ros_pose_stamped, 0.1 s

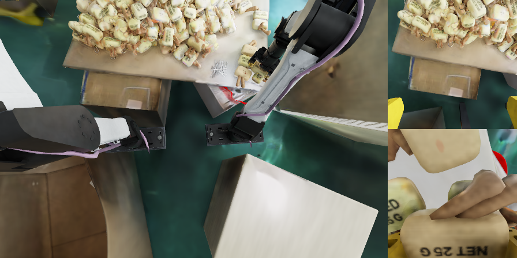R 288 -348 53, -1 1 -100, -67 -74 0, 67. L 279 233 439, 45 2 -89, 2 -100 -1, 94. Camera -65 -4 736, 15 -4 -99, -7 -100 3
right_pose: {position: {x: 0.2882, y: -0.3478, z: 0.0530}, orientation: {x: -0.933, y: 0.360, z: 0.006, w: 0.004}}
right_gripper: {position: 0.0665}
left_pose: {position: {x: 0.2793, y: 0.2331, z: 0.4389}, orientation: {x: -0.973, y: -0.010, z: -0.232, w: 0.008}}
left_gripper: {position: 0.0943}

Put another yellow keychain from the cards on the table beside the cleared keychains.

right_pose: {position: {x: 0.2892, y: -0.3487, z: 0.0771}, orientation: {x: -0.933, y: 0.360, z: 0.006, w: 0.004}}
right_gripper: {position: 0.0610}
left_pose: {position: {x: 0.2793, y: 0.2331, z: 0.4390}, orientation: {x: -0.973, y: -0.010, z: -0.232, w: 0.008}}
left_gripper: {position: 0.0944}
